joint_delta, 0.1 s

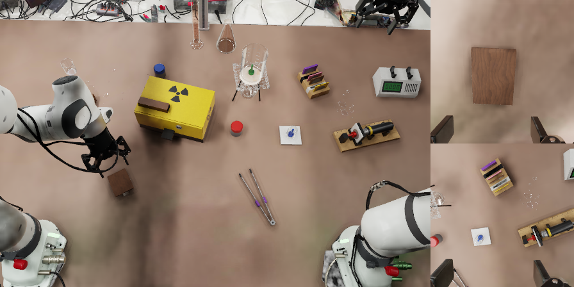R joints 8 -1 -7 -95 5 91 8, 537 -486 452, -8 9 -99, -14 -99 -8, 88. L joints -24 -7 -11 -159 -35 135 -38, 222 289 107, -38 -22 -90, 54 -84 -2, 85. Camera -198 -30 1184, 44 -1 -90, 2 -100 2

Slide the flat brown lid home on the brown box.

L487470490467480519501499
